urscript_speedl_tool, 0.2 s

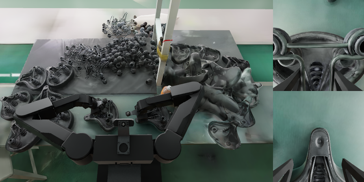R 40 1065 426, -4 100 -1, -21 0 98, 77. L -220 1036 460, 54 84 0, 10 -7 -99, 48. Camera 1166, 1 86 51, 100 -1 0

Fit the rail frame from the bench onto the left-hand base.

speedl(in_tool([-0.003, 0.002, -0.001, 0.03, 0.02, 0.00]), a=5) # right
rq_move(56) # right
speedl(in_tool([-0.053, -0.008, 0.006, -0.08, -0.10, 0.05]), a=5) # left
rq_move(178) # left
